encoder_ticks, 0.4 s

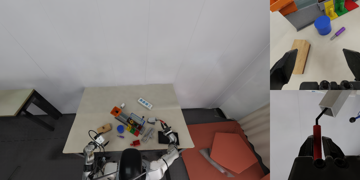R joints -54 -58 112 43 -48 61 -47, 386 -252 117, 88 47 8, -47 88 -6, 15. L joints 21 51 43 -29 -18 28 -65, 232 250 132, 69 -44 -57, -69 -64 -34, 82. Camera -47 -39 1093, 65 4 -76, 3 -100 -3
1437,1393,3318,2539,1499,2740,1511,15,2283,2634,2537,1721,1844,2370,1311,82

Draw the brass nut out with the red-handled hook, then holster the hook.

1433,1389,3322,2532,1498,2742,1514,28,2283,2634,2537,1721,1844,2370,1311,82
